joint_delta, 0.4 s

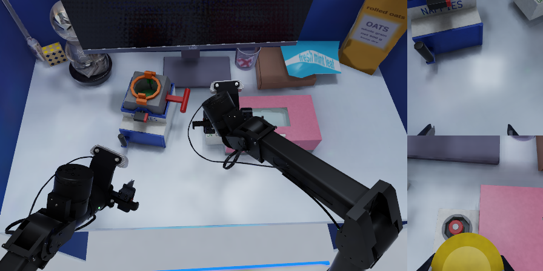R joints 38 104 84 -30 25 27, 433 -77 143, 69 0 -72, 0 -100 0, 50. L joints -22 53 44 -35 1 2, 263 184 160, 64 -32 -70, -45 -89 0, 59. Camera 7 20 851, 46 -5 -89, -6 -100 2

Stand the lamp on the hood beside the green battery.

R504503513501513502487 L500500500500500500501
